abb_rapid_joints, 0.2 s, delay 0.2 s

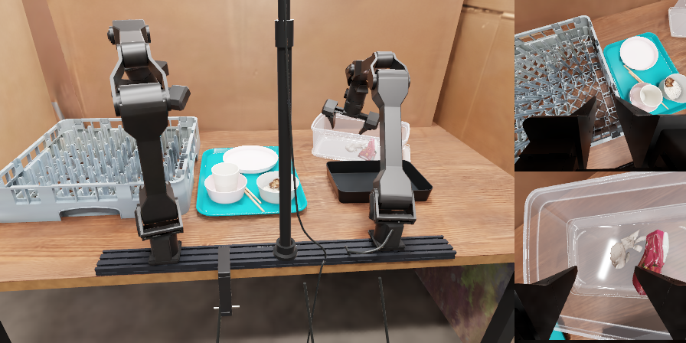R joints -7 127 106 -48 -2 22, 511 -308 92, 37 -1 -93, -45 -87 -17, 86. L joints 14 72 75 -64 15 30, 294 277 244, 50 -14 -86, -33 -94 -4, 27. Camera -611 104 556, 87 -8 -48, -9 -100 0
T_ROB_R: MoveAbsJ [-7.3,126.6,106.1,-48.1,-2.1,22.0], vmax, fine, tool0;
T_ROB_R: g_MoveTo 86.0;
T_ROB_L: MoveAbsJ [13.9,72.5,74.6,-64.3,14.7,30.2], vmax, fine, tool0;
T_ROB_L: g_MoveTo 27.2;

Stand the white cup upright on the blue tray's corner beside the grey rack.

T_ROB_R: MoveAbsJ [-1.2,114.8,103.1,-57.0,-1.6,19.3], vmax, fine, tool0;
T_ROB_L: MoveAbsJ [19.5,75.7,73.5,-74.5,14.2,49.0], vmax, fine, tool0;
T_ROB_L: g_MoveTo 27.6;
